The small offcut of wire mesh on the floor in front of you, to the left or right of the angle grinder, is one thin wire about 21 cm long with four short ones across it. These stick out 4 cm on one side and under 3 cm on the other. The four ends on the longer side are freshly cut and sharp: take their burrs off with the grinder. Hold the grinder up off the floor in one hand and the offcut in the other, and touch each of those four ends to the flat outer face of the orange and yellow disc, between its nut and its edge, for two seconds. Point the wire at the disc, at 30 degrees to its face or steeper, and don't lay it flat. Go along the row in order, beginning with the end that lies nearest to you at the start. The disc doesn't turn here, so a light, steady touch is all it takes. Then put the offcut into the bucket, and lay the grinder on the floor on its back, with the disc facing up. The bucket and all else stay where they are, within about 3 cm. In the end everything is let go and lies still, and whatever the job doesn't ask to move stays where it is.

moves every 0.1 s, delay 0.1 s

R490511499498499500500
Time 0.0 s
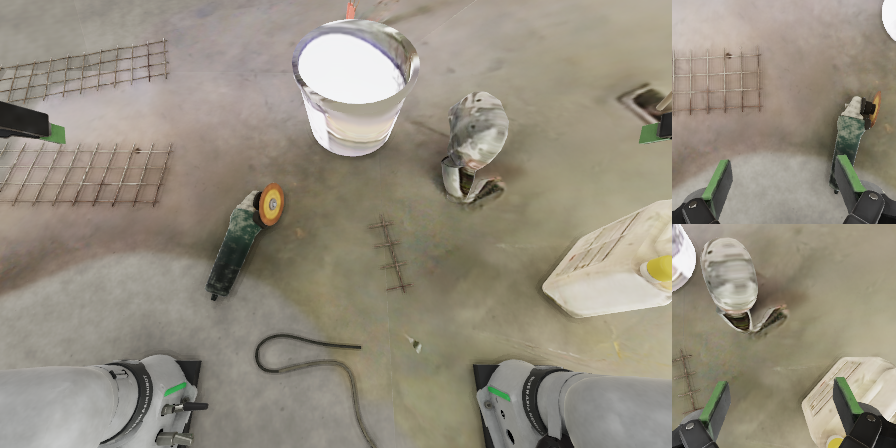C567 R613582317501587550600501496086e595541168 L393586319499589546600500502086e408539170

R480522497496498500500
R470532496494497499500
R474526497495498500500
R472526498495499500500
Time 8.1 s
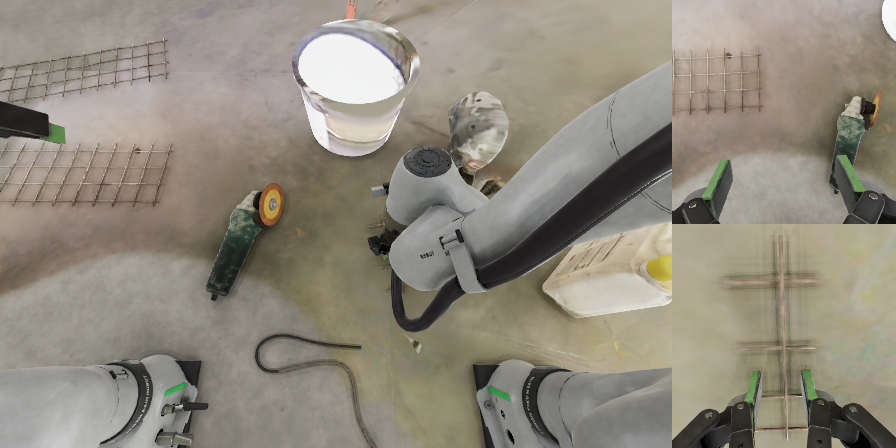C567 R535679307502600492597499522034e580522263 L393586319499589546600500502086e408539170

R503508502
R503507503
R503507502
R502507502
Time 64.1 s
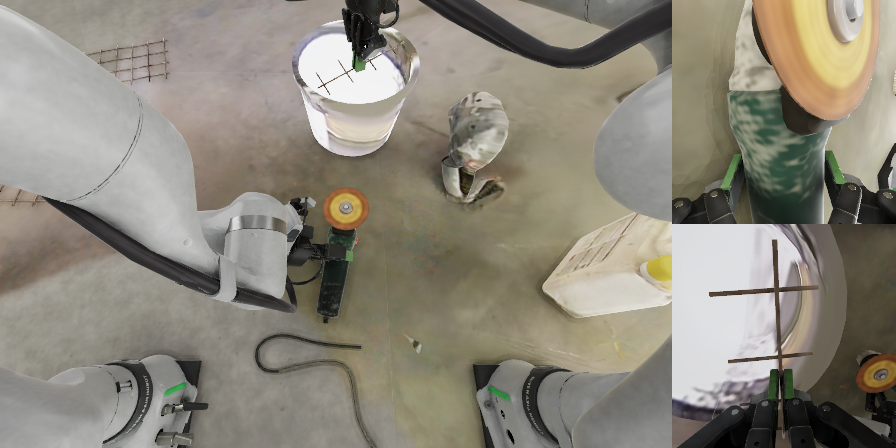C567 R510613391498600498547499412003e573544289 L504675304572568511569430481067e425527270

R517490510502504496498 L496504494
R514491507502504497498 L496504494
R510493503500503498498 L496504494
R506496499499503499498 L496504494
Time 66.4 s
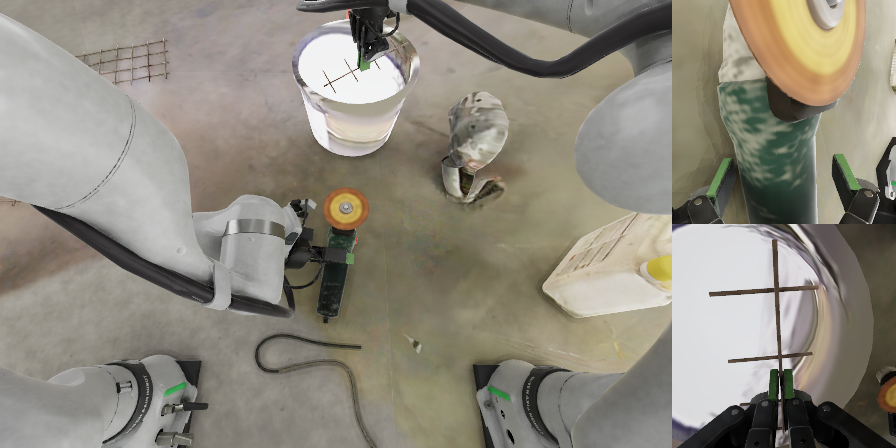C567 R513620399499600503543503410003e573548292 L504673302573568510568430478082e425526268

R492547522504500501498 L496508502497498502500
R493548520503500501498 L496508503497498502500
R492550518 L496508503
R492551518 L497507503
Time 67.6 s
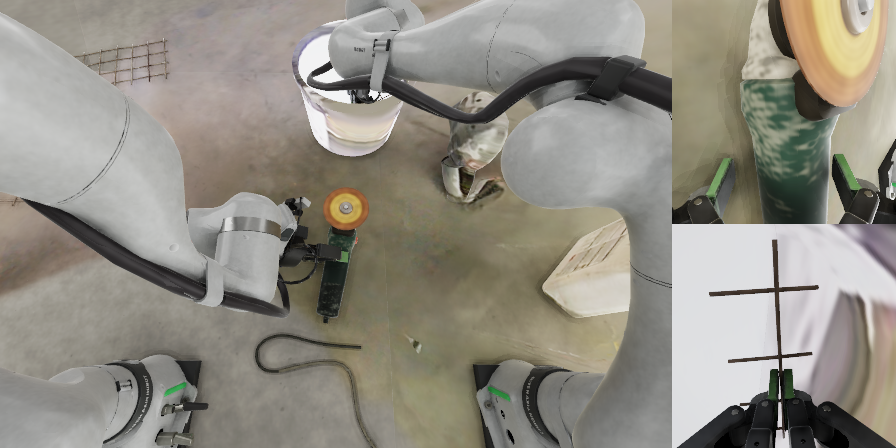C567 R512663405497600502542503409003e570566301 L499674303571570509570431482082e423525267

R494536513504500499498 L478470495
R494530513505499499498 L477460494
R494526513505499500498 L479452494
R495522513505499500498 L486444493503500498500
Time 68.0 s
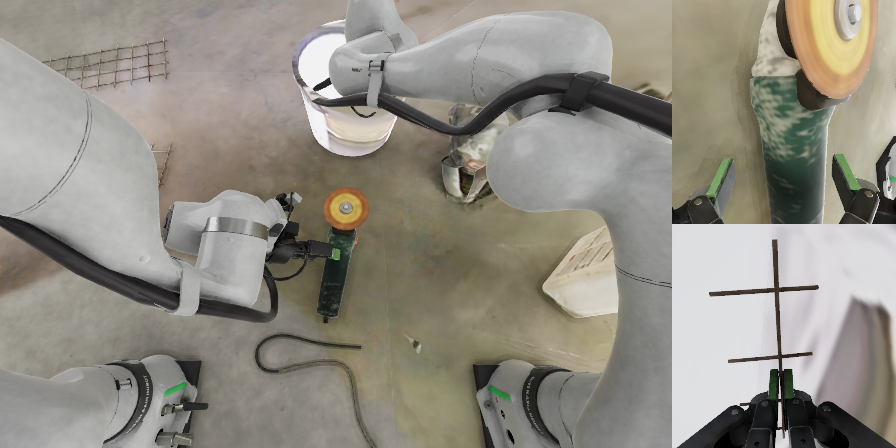C567 R511671405497600502542503409003e569571303 L495669303570571508571432483082e421521261

R495519512504500499498 L491439492503500497500
R495514512504500499498 L495450491502501497500
R495510512504499499498 L496449490502501497500
R495508511504499499498 L497449489
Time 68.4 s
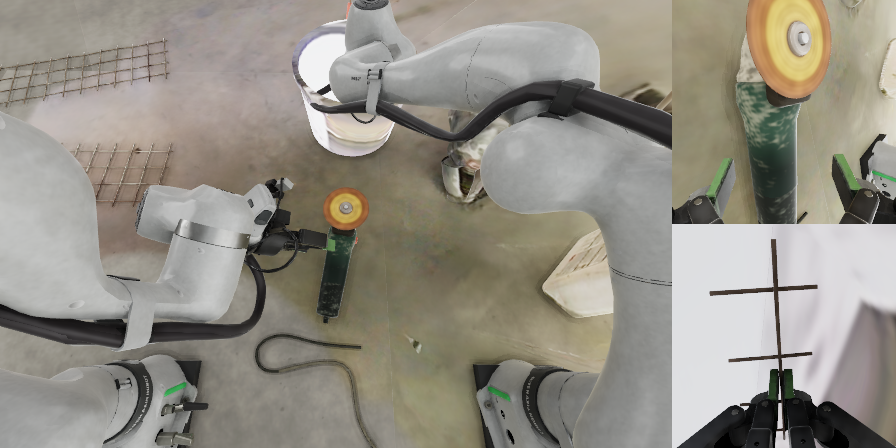C567 R511675405497600502542503409003e569573303 L492655304570571509571432482082e417515243

R495507511504499499498 L498458489
R495507510504499499522 L499469489
R495507510504499499522 L500481487
R496506509504499499520 L501489487
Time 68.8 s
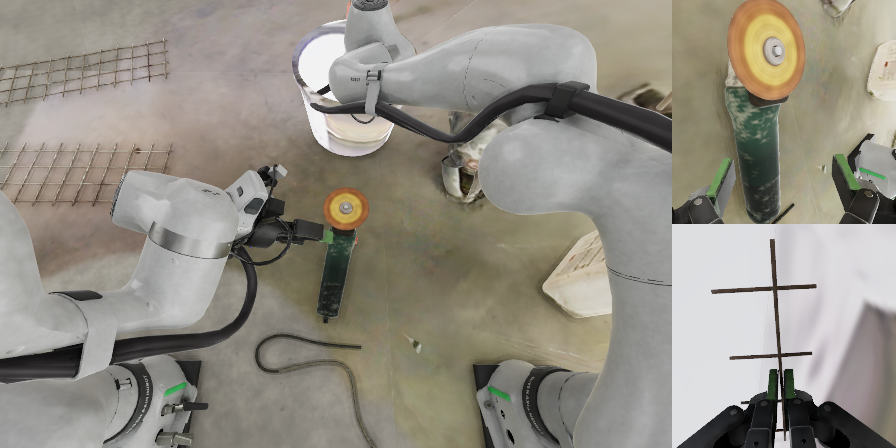C567 R511676406498600504542505409013e568575303 L491646304570571511571432481082e415514232

R497504506502500500511 L503492488
R499501504 L504493489
R500499502 L504492490
R501498501 L503493491
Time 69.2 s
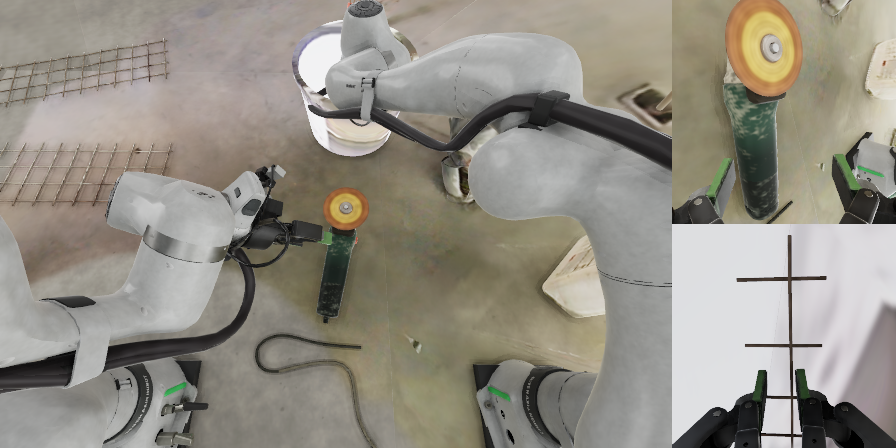C567 R510677408498600506543507410024e567577303 L491646303571570510571432481082e415514229

L501494494
R500499498 L500496497
R500500497
R500500497
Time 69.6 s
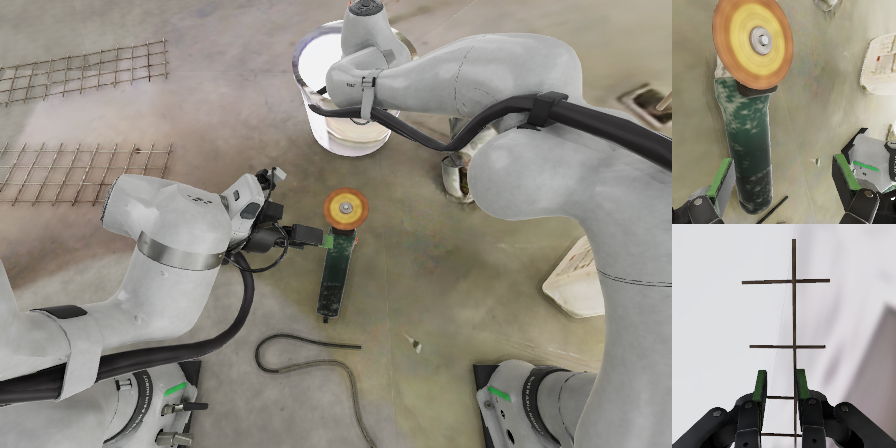C567 R510677409498600507542507410024e567577303 L492644301571569509570431480082e414514226

R501500497 L500501502
R501500497 L500502502
R500500497 L501502502
R500491497 L501502502
R501481497 L501502502
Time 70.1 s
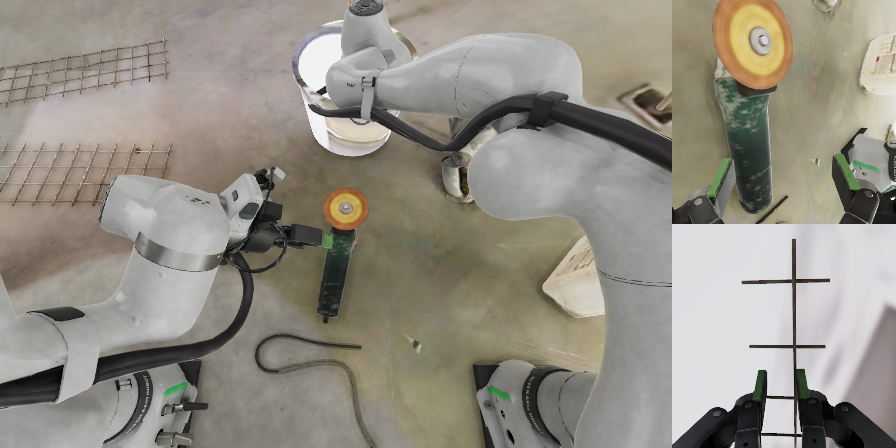C567 R510677409498600507542507410024e567577303 L492644301571569510570431480082e414514226

R501466497 L501502501
R502453496 L501502501
R502453495 L501502501
R503450493 L502501501
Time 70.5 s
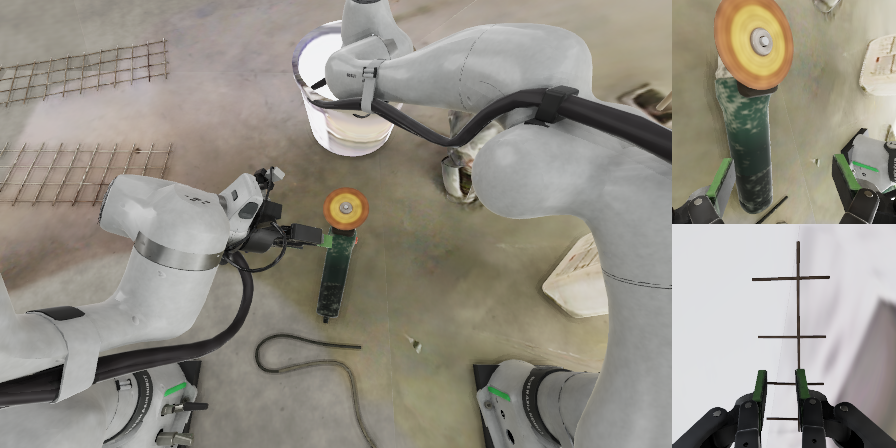C567 R509670409497600507542508409024e567574303 L491644301571569510570431481082e414514226

R503450492 L502501501
R503453491 L502500501
R503452489 L502500502
R504450488 L501500502
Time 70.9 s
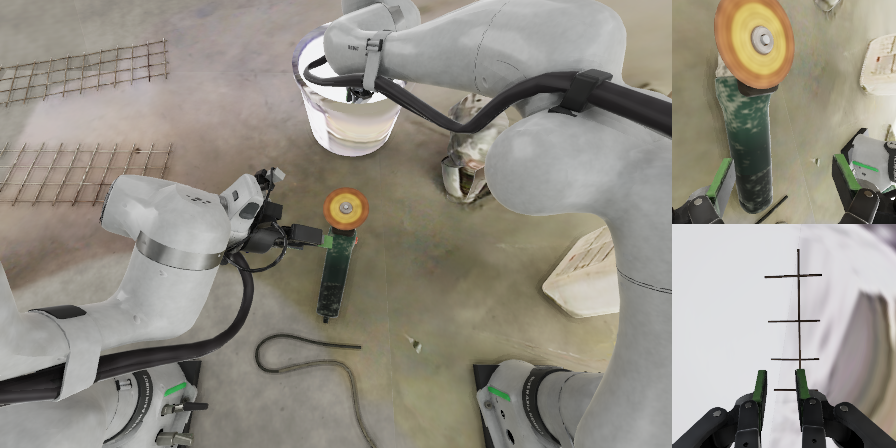C567 R510654410497600507541508409024e568567300 L492645301571569509570431481082e414514227

R504453487499498500500
R504451486
R505451483
R506454482
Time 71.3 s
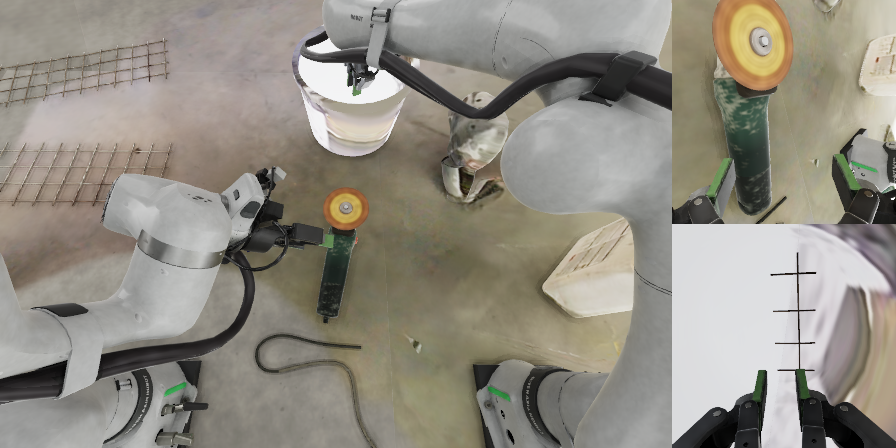C567 R510640409497600508540509409024e568560298 L492645301572569509569431481082e414514227

R507453481
R508454481
R508456482
R507468484
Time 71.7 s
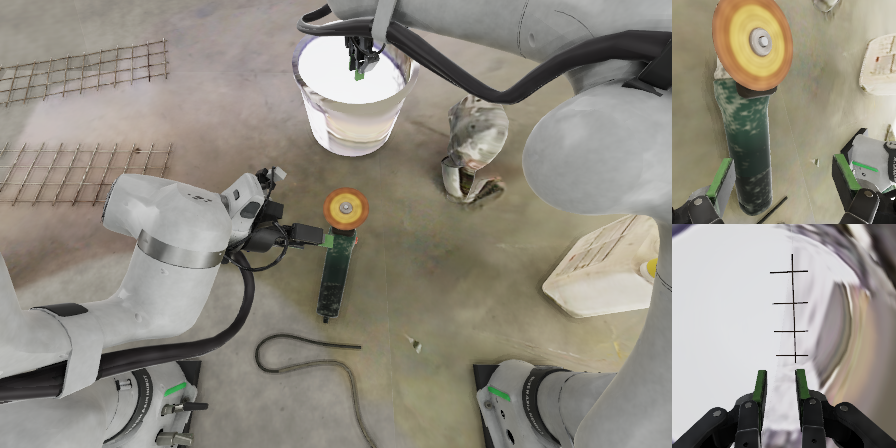C567 R511627406497600508540509409024e569554295 L492645301572569509569431480082e414514227

R507474483498497500500
R508480483498497500500
R508482482498497499500
R509483482498497499500
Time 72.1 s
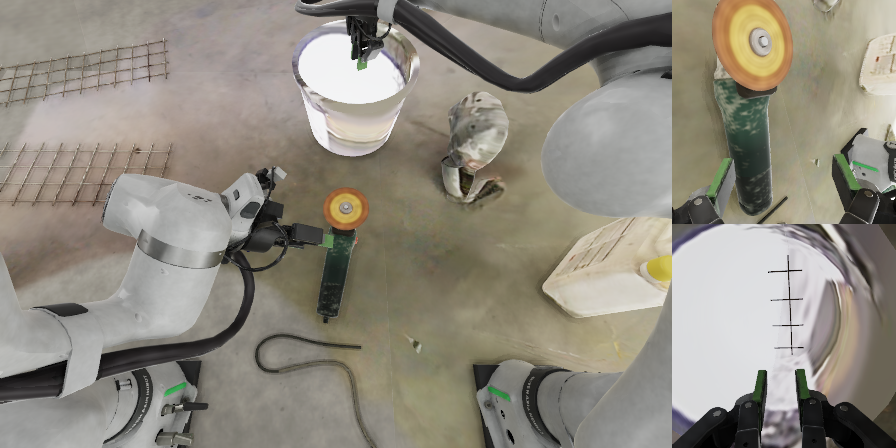C567 R512620404497600509540509409024e570550293 L492645301572569509569431480082e414514227

R508484483498497499500
R508486484498497500500
R507487485497497500500
R507488485497497500500
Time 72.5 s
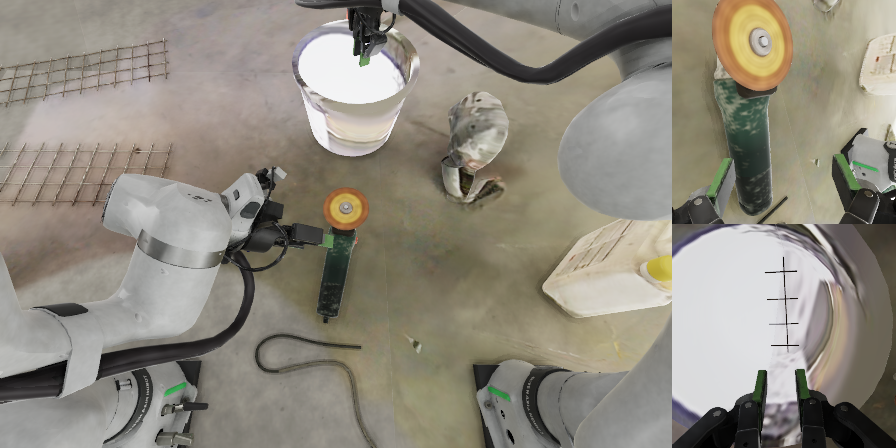C567 R513616402498600508540509409024e571547291 L492645301572569509569431480082e414514227

R507489486497497500500
R506490487498497500500
R505493489498497500500
R505495490498497500500
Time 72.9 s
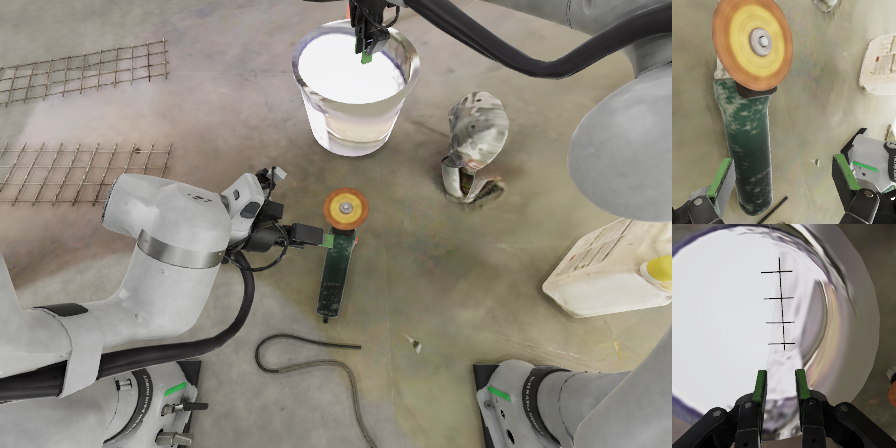C567 R513614401498600508540508409024e572546290 L492645301572569509569431480082e414514227

R504496490498497500500
R504497491498497500500
R504497491498497500500
R504497492
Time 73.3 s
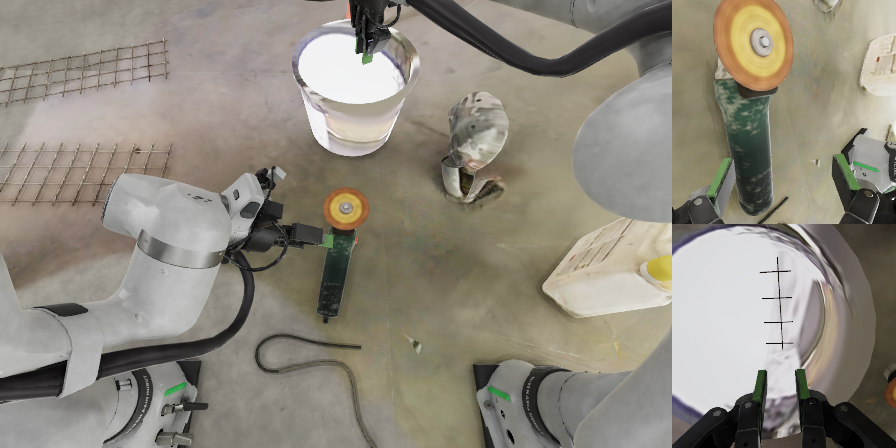C567 R514614400498600507541507409024e572545289 L492645301571569509570431480082e414514227

R503497495
R501498497
hold
hold
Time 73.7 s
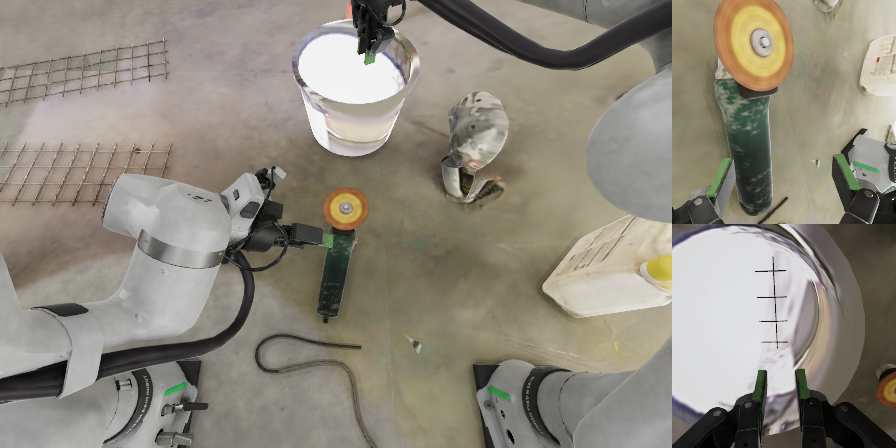C567 R515613399498600506543506410024e573544289 L492645301571569509570431480082e414514227

hold
R500501502
R500501502
R500501502
R500501502
R500501502
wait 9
R499499502
R499499502
R499499502
R499499502
R499499502
hold
hold
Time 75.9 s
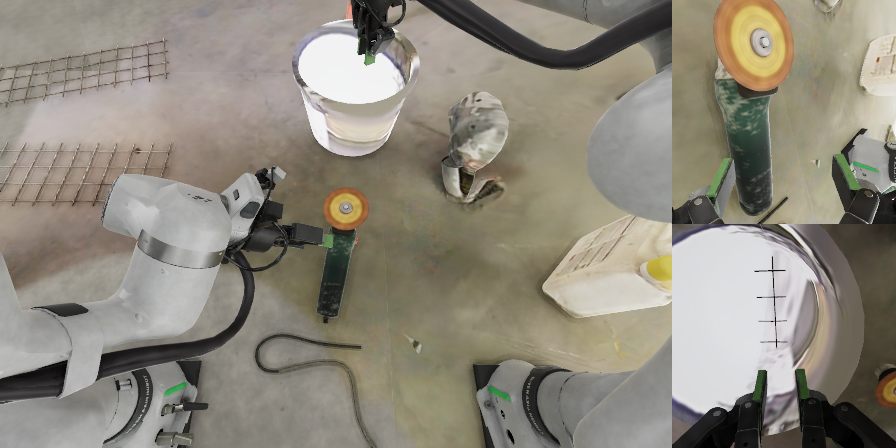C567 R515613399498600506543506410024e573544289 L492645301571569509570431480082e414514227

hold
hold
hold
hold
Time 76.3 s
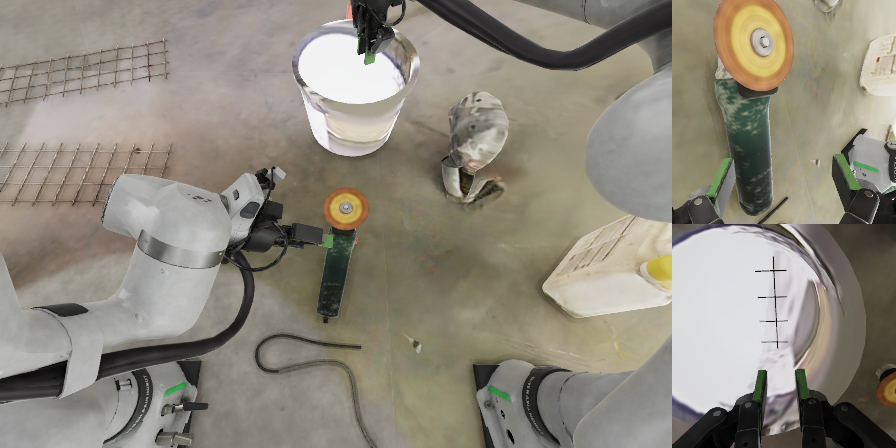C567 R514613399498600506543506410024e573544289 L492645301571569509570431480082e414514227

hold
hold
hold
hold
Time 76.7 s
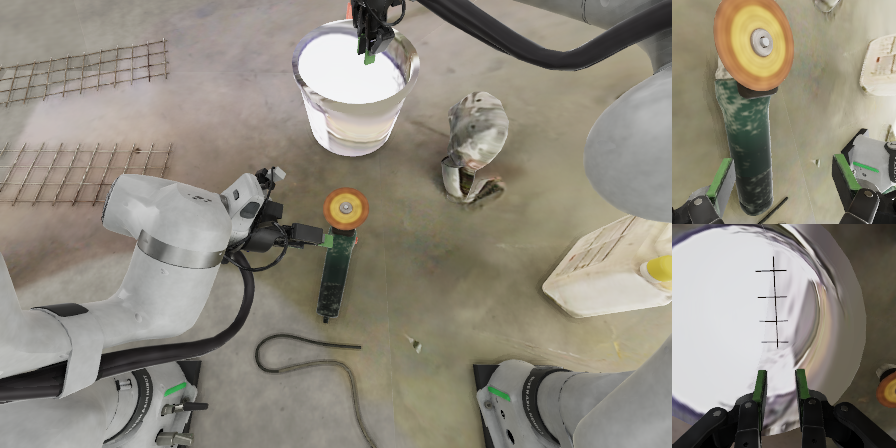C567 R514613399498600506543506410024e573544289 L492645301571569509570431480082e414514227

done
